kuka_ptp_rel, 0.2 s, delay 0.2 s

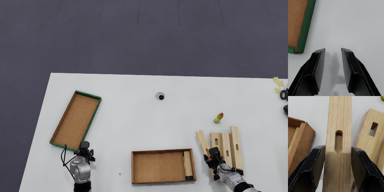R joints -24 -103 60 -24 94 12 -7, 258 -252 77, 61 16 -78, 26 -97 1, 34. L joints -9 49 18 -11 -8 84 -42, 278 324 68, 54 -3 -84, -5 -100 0, 24. Camera 42 37 1137, 45 2 -89, 1 -100 -2

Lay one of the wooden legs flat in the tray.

R: PTP_REL {A1 -3.41, A2 2.33, A3 -1.56, A4 -0.90, A5 -8.08, A6 3.33, A7 8.53}
R: GRIP(0.0)
L: GRIP(23.9)
